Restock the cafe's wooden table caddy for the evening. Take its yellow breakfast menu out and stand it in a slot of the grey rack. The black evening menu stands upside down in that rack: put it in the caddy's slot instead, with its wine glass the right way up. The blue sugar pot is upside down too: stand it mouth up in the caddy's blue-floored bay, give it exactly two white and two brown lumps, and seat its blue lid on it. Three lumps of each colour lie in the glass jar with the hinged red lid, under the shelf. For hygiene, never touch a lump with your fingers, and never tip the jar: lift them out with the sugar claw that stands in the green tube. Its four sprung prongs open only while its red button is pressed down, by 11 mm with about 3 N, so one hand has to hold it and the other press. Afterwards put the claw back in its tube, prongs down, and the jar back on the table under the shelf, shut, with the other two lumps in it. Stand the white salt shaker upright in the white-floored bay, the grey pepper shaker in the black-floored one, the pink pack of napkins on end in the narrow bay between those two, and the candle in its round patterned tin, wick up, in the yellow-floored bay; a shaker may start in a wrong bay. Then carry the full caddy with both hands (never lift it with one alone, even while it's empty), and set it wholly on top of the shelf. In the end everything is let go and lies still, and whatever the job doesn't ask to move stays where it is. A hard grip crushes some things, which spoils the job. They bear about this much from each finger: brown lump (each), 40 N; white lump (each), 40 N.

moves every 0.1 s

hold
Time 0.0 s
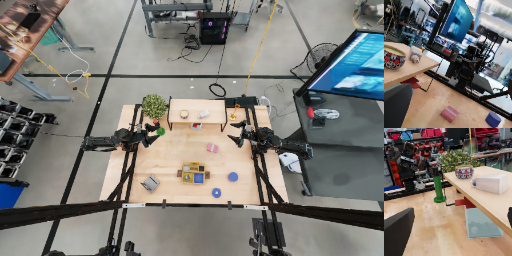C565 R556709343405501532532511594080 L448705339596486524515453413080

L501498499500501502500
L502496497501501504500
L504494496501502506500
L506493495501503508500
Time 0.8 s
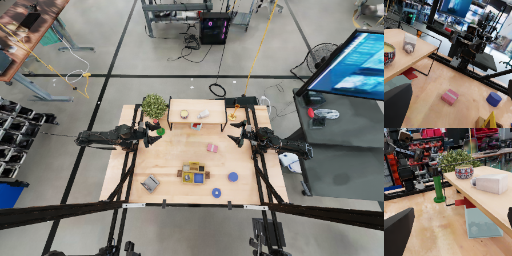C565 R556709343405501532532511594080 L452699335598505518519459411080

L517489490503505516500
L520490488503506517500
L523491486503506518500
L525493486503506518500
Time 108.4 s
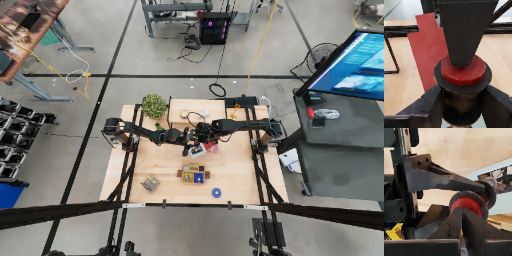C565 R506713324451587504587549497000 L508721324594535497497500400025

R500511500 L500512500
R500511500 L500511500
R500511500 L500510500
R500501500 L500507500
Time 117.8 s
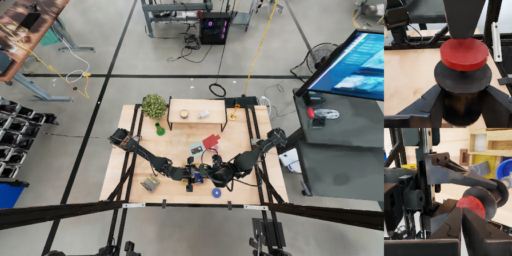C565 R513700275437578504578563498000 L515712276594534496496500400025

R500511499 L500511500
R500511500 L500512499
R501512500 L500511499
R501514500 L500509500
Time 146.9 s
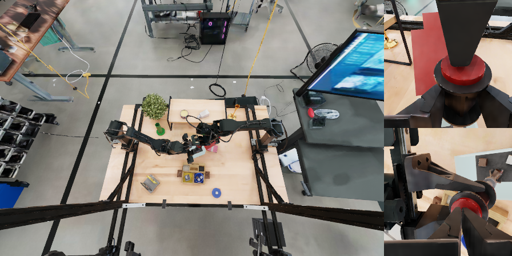C565 R509713317452587491585548520000 L510721318591535521522500402025

R499510499 L500509500
R499509500 L500509500
R500509500 L500511500
R500500500 L500506500
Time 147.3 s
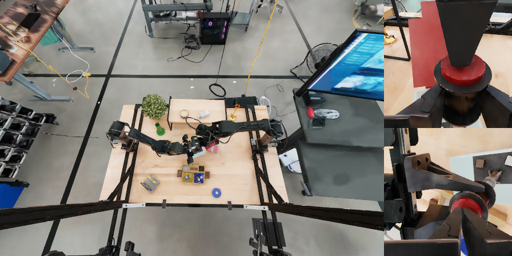C565 R508717317453588491585548520000 L510725318591535521522500402025

R500492500 L500502500
R499485500
R499484500
R499489500
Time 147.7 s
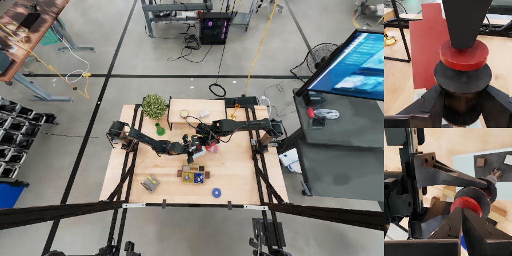C565 R509713317454588491586547520000 L510724319592534521522500402025

R499495500
R499492501 L500496500
R499486501 L499491501
R499483501 L499486501
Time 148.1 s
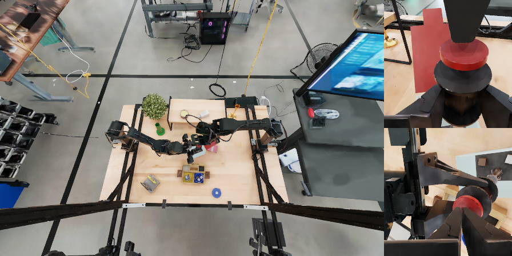C565 R509710318453588491586547520000 L510722319592534521522500402025

R499484501500500502500 L499486501
R499484501500500504500 L499486501
R499483501500500505500 L499487501
R500483502499500505500 L499485501
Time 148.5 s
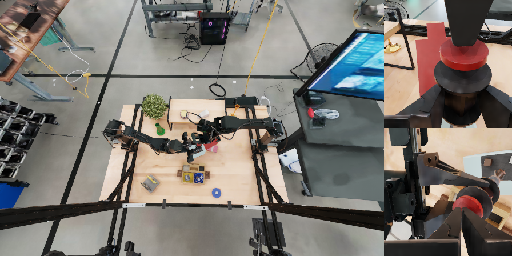C565 R508704318450586491584551520000 L510716319592534521523500403025

R500483500499500505500 L499486501
R500483500499500504500 L499486500
R500483500499500504500 L499487499
R501483499499500505500 L500486500
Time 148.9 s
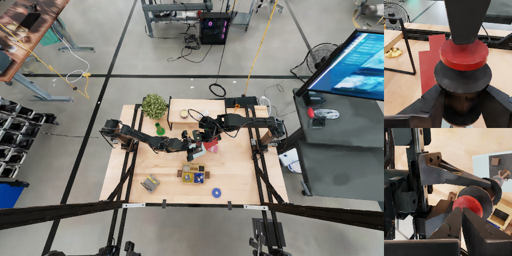C565 R508699318447584490582554519000 L510711319592534521523500403025

R500482500499500505500 L500487500
R500483500499500505500 L499485500
R500482500499500505500 L499487499
R500483500499500504500 L499485499
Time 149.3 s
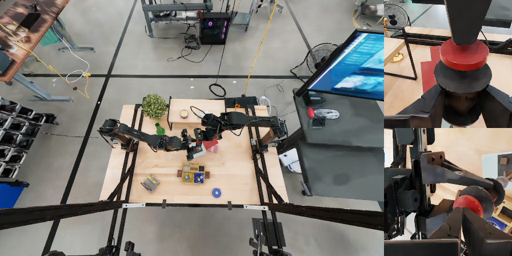C565 R508693318441580488578560519000 L510704319592534521523500403025

R500483500499500504500 L499486500
R501484500 L499487500
R501483500 L500486500
R500488500 L500492500
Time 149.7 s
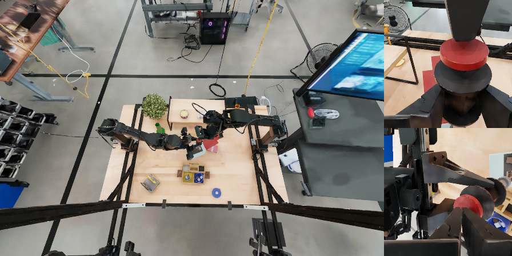C565 R509687318439579488576562519000 L510699319592534521523500403025

R499495501 L500497500
hold
hold
R500497500
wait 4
R501500495500501500500 L500501494
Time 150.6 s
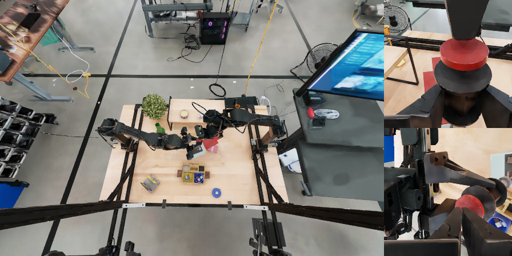C565 R508686318439578488576562519000 L510698319592534521522500403025

R501500490500502500500 L500500488500502500490
R501501486500503500500 L501500485500503500490
R501500486500503500500 L501501486
R500500486500503500500 L501502486500502500490
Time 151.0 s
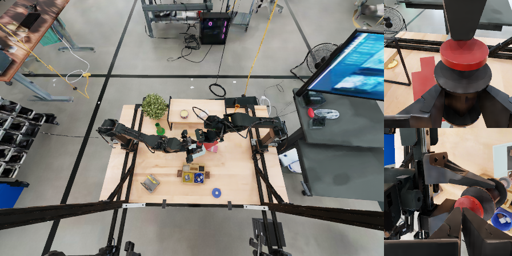C565 R509686313439578490577562516000 L510698313592534518519500402025

R501501486500503500500 L501501486500503500490
R501500487500503500500 L501501487
R501501486500503500500 L501501485500503500490
R500502487 L501502485500503500490
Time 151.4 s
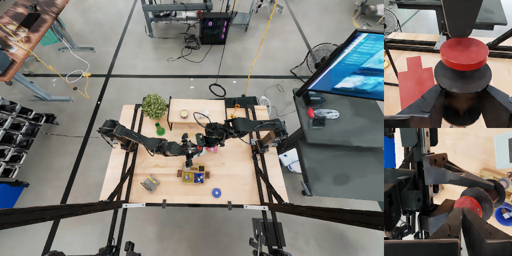C565 R509686308438578492577562513000 L510699308593534515516500401025

R500504487500503500500 L501505486500503501490
R501506487 L501506486
R501506487500503500500 L501507487500502500490
R501507487 L501507487
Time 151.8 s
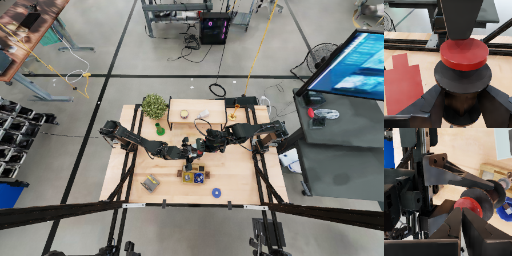C565 R509689302438578494577562511000 L510701302593534511512500401025

R501506487500503500500 L501508487500502500490
R500506488499503500500 L501507487500503500490
R500506488500503500500 L501506487
R500506487500502499500 L501507487500502500490
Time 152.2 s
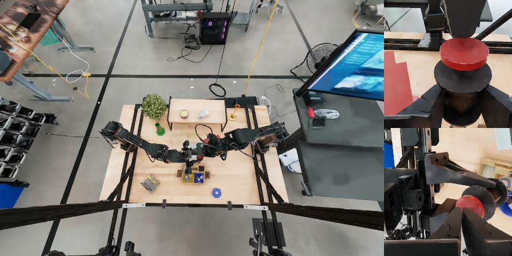C565 R510691296437578496578563508000 L511703297594534508509500400025

R501507487500503499500 L501507486500503500490
R500506487 L501507486
R500507488500503500500 L501507487500502501490
R500507488 L501506486500503501490
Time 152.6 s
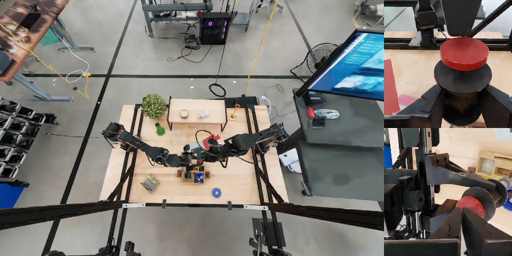C565 R510693291438578498578562505000 L511706292594534505505500400025

R501507488500502500500 L501505487
R501505492 L500505492
R501504493500502499500 L500504493500501500490
R500504492 L501504492500502499490
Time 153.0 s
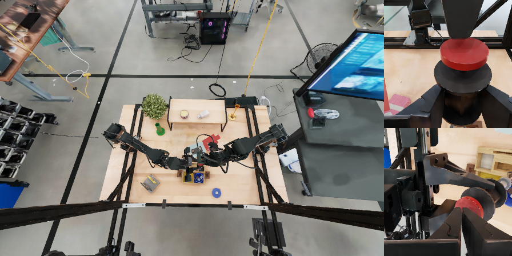C565 R510695288438578500578562504000 L511707288594534503503500400025

R500504491500502500500 L501504491
R500504492 L501505493
R500504494 L500503493500501500490
R500504494500501500500 L501504493500502501490
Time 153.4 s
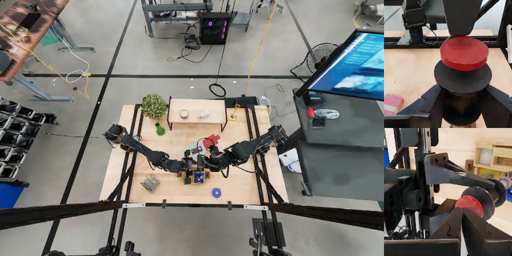C565 R510696285438578501578562502000 L511709285594534502502500400025

R500503494 L501503494
R500503496 L500503497
R500502497500501500500 L500503497
R500503497 L500503495
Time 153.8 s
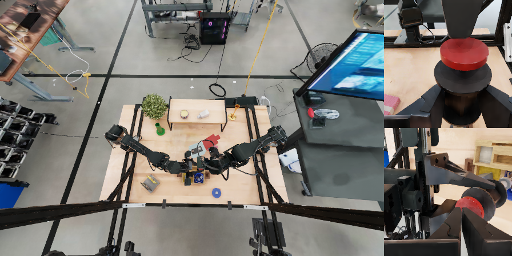C565 R510697283438578502578562501000 L511709283594535500500500400025

R500502495 L501503496500501500490
R501502495500501500500 L500502496
R500502496 L500503496
R500502496 L500503496
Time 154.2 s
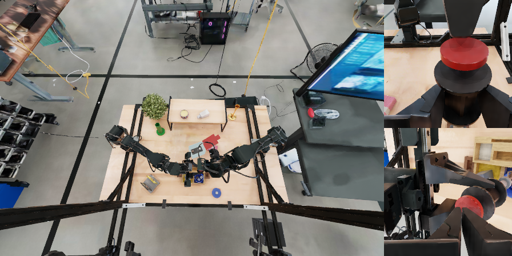C565 R510698281437578502578563500000 L511710282594534499499500400025

R500503496500501499500 L500503495
R500502496 L501502495500501500490
R500502495 L501502496
R500502495500501500500 L501503496
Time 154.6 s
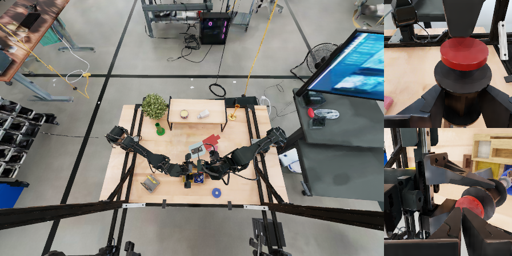C565 R510699279438578503578562500000 L512711280594535499498500400025

R500502496 L500503495500501500490
R500501497 L500502497
hold
hold
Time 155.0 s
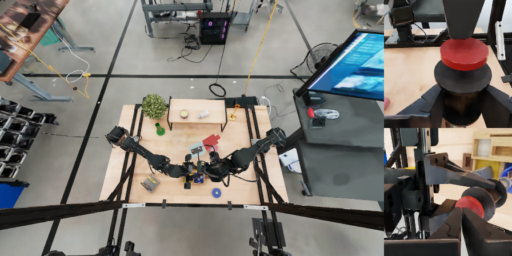C565 R510699278438578503578562499000 L512711279594534498497500400025

hold
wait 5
R501504500499501501500 L500504500
R500509501 L500510500500501500490
R501512501 L500512499
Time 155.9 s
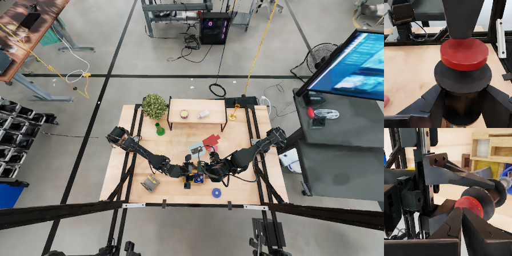C565 R510701279438578504578563498000 L512714279594534497497500400025

R501510500 L501510500
R501511500 L501509500
R500515500 L500510499
R500510500 L500507499
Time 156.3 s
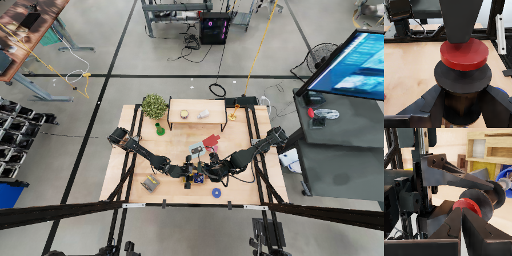C565 R511706279438578503578563498000 L512717279594534497496500400025

R500510500 L500505500
R500511499 L500506500
R500514500 L500505500
R500516500
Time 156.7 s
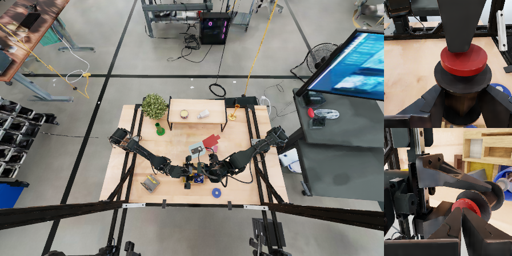C565 R510710279437578503578563498000 L512720279594535497496500400025

R501509500 L500498500
R501504500 L500498500
R501496500 L500492500
R501491501 L500488500
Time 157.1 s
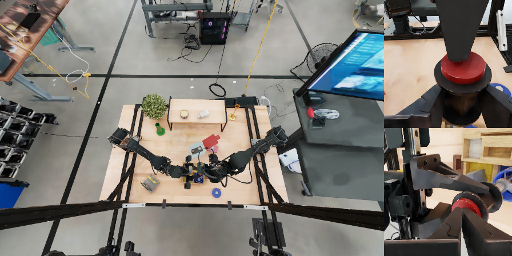C565 R510711279437578503578563498000 L512720279594535497496500400025

R501486500 L500484500
R501487500 L500485500
R501487499 L500485500
R500487500 L500484500
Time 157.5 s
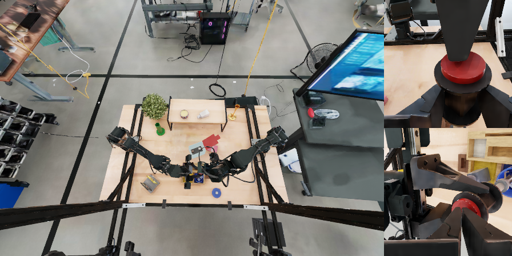C565 R511705279437578503578563498000 L512713279594535497496500400025

R500487500 L500484501
R501487500 L500484501
R501488500 L499487501
R501487500 L499488500
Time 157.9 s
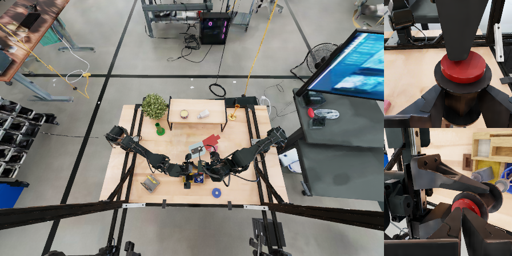C565 R511699279437578503577563497000 L512708279594535497497500400025

R500486501 L500490500
R500491500 L500494500
R500491500 L500494500
R501489500 L499492500
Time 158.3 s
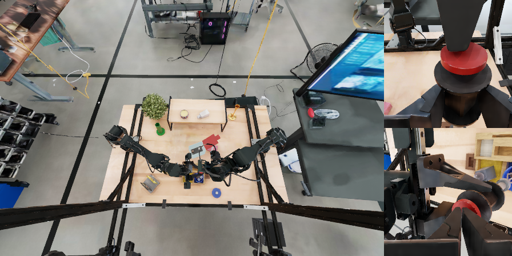C565 R511695279437578503578563498000 L512706279594535497496500400025

R501485500 L500490501
R500490500 L500493500
R500490500 L500493500
R501488499 L499493500
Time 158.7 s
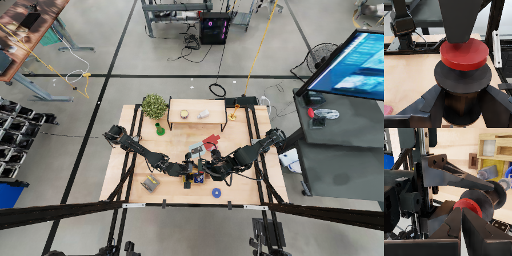C565 R511690279437578504578563498000 L512702279594534497496500400025

R501486499 L499490500
R500491500 L499494500
R500496500 L500497501
hold
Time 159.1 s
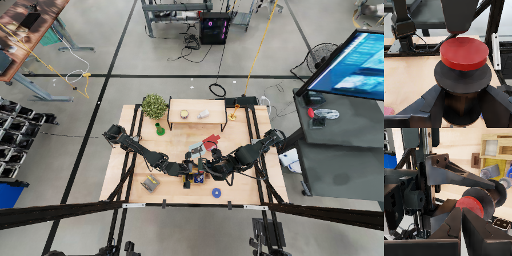C565 R511687279437578504578563497000 L512700279594534497496500400025

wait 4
R501500501
R501500504501499500500
R502499509503498501500
R503497515504496502500
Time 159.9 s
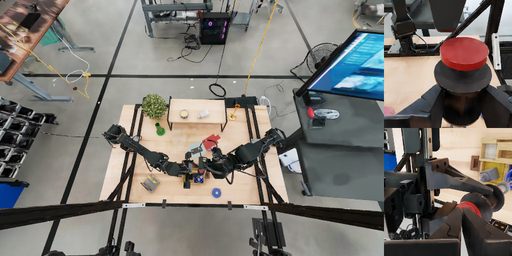C565 R511686281437577504577563501000 L512700279594534497496500400025

R505497519505494503500
R507496523507493504500
R509497526509492505500
R511498529510492505500
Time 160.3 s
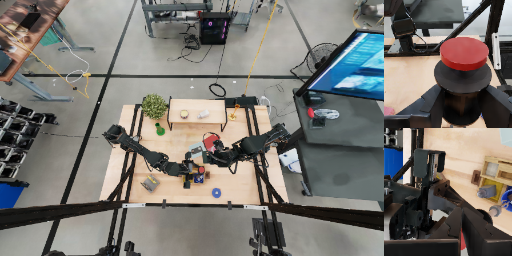C565 R514685289433574504574566513000 L512700279594534497496500400025

R514501533511491505500
R516502533512490506500
R519505534514490506500
R521508535515490506500
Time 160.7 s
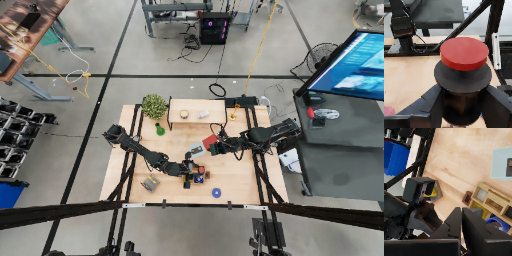C565 R521686304426567507564567536000 L512700279594534497496500400025

R523511535516490506500
R524514534518490506500
R526518533519491506500
R527521531519492506500
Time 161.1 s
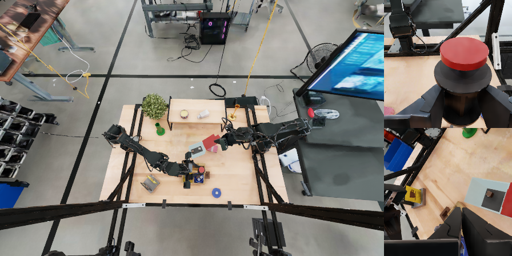C565 R531692318420558512553560560000 L512700279594534497496500400025

R526524529520492506500
R525526527521493506500
R525529525521494505500
R524530522521494504500
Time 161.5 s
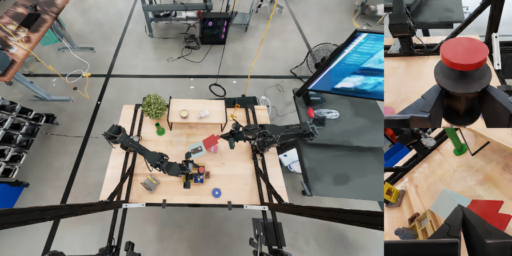C565 R541702329414548518542544580000 L512700279594534497496500400025

R522530519520495503500
R520530517520496503500
R518530515519496503500
R515529514518497502500
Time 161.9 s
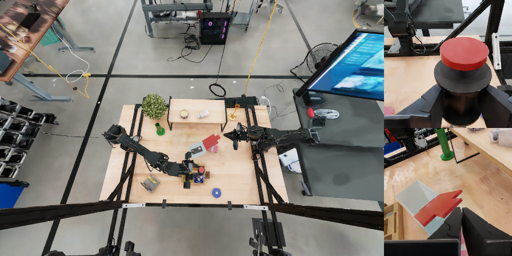C565 R549714336411539525535522591000 L512700279594534497496500400025

R513527512516498501500
R511523510514499501500
R509520508512499501500
R506516506510499501500
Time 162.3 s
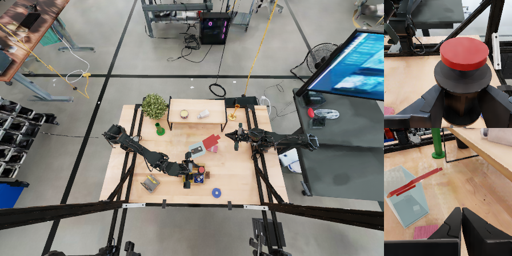C565 R553723340410533529533505594000 L512700279594534497496500400025

R504512505508499501500
R502507503505500500500
R501503502
hold
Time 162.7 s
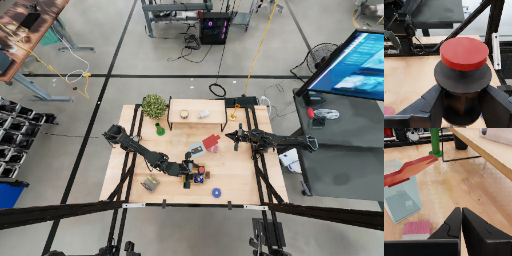C565 R554725341410531531532499595000 L512700279594534497496500400025

hold
hold
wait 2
L498499506499499501490
L493494522499494502490
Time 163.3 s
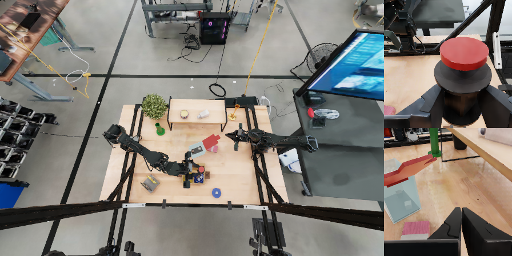C565 R554725341410531531532499595000 L511699281594535498498500400025

L486490545499487502490
L475487565498481502490
L463487581498476503490
L450488590498472504490
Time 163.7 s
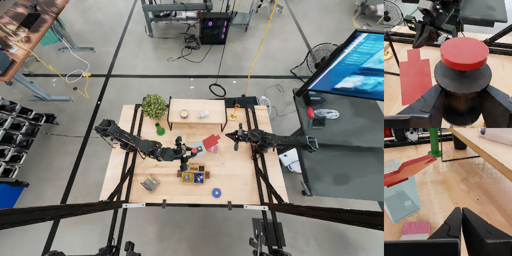C565 R554725341410531531532499595000 L500694307590538523525498403025

L438489593498469503490
L428492590499467501490
L420496584500467500490
L417500574501469500490
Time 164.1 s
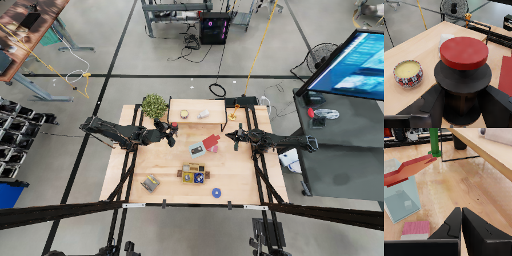C565 R554725341410531531532499595000 L471690342570539559565499424025

L418504562502472500490
L424505549502474499490
L436506536503479499490
L452505525502484499490
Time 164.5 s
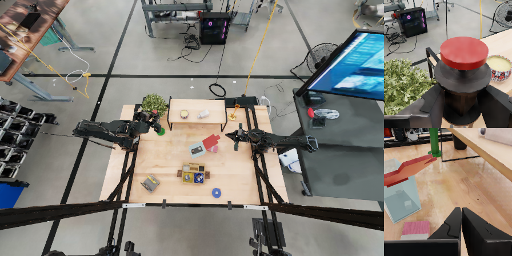C565 R554725341410531531532499595000 L443691360547536580586500449025

L471503514502491499490
L488501505501496499490
L497500501
hold
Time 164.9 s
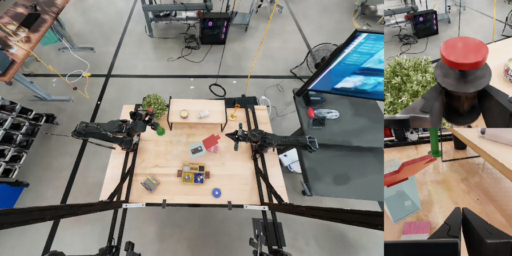C565 R554725341410531531532499595000 L438691363543534583589500454025

hold
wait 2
L500505500
L500509500
L501510499
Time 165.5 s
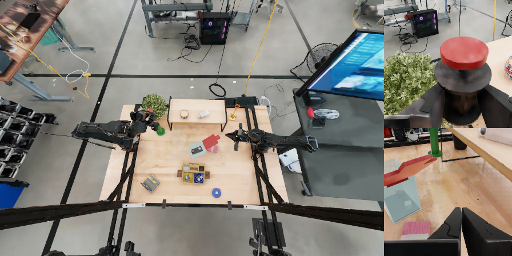C565 R554725341410531531532499595000 L438694363543534584589500454025

L501509500
L500510500
L500511500
L501512499
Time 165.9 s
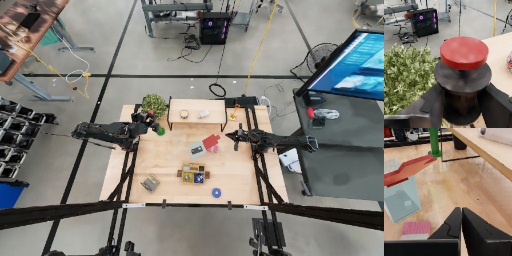C565 R554725341410531531532499595000 L438698363543534584589500454025

L501513500
L500513500
L500514500
L500514500
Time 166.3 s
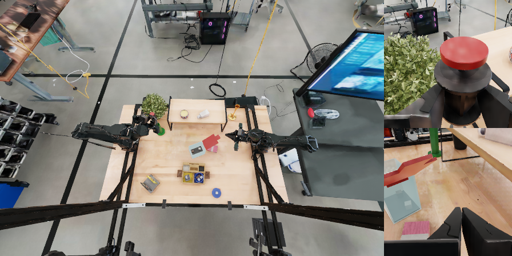C565 R554725341410531531532499595000 L438703362543534584589500454025

L501514500
L501514500
L500515500
L500514500
